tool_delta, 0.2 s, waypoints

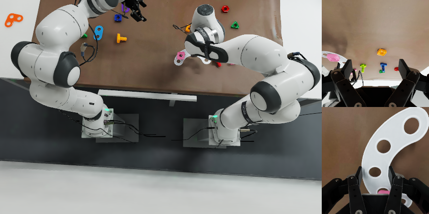R 185 1097 560, 0 100 -4, 2 -4 -100, 52. L -84 968 715, 55 83 1, -1 0 100, 84. Camera 1178, 0 98 20, 100 0 0

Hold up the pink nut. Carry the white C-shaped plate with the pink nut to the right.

R525554535504500501460 L500500500500500500499
